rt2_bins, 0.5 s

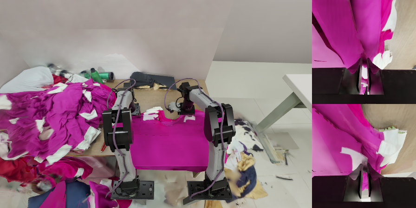R 412 -139 64, 10 1 -100, 100 -1 10, 9. L 394 189 80, 13 -1 -99, 99 -2 13, 10. Camera -108 70 822, 63 1 -78, 1 -100 -1

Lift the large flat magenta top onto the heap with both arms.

0 123 129 172 130 104 135 255 123 128 172 127 103 135 255
